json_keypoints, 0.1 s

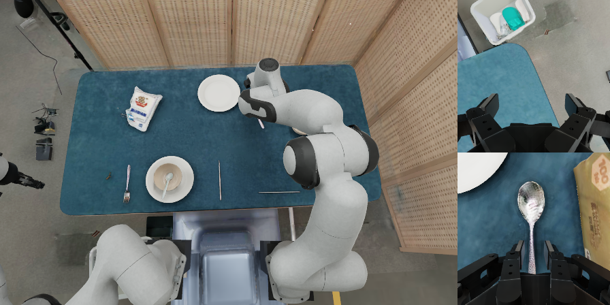R 644 -137 41, 0 0 -100, 42 -91 0, 27. L 262 704 192, -1 0 -100, 32 95 0, 85. Camera 72 4 1107, 32 -1 -95, 1 -100 1
{"right": {"points": [644.0, -137.2, 161.3, 634.2, -116.1, 41.2, 653.6, -158.5, 41.3]}, "left": {"points": [263.1, 704.2, 312.2, 279.1, 753.6, 192.0, 245.2, 654.2, 192.4]}}

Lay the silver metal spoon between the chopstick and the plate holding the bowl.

{"right": {"points": [643.2, -135.0, 161.3, 633.2, -113.4, 41.4, 652.6, -155.8, 41.2]}, "left": {"points": [263.0, 704.0, 312.2, 278.9, 753.5, 192.0, 245.1, 654.2, 192.4]}}
